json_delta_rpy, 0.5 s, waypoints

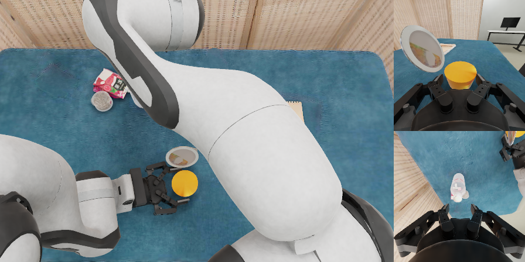R 676 212 281, 5 39 -92, -99 17 2, 59. L 410 53 31, 34 -87 -36, -93 -37 1, 85. Camera 256 -5 858, 37 4 -93, 12 -99 0

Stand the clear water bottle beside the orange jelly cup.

{"right": {"position": {"x": 7.2, "y": 3.3, "z": -2.0}, "rotation": {"roll": 0.8, "pitch": -1.1, "yaw": -0.6}}, "left": {"position": {"x": -4.7, "y": -1.5, "z": -2.5}, "rotation": {"roll": -0.5, "pitch": -0.9, "yaw": -0.9}}}
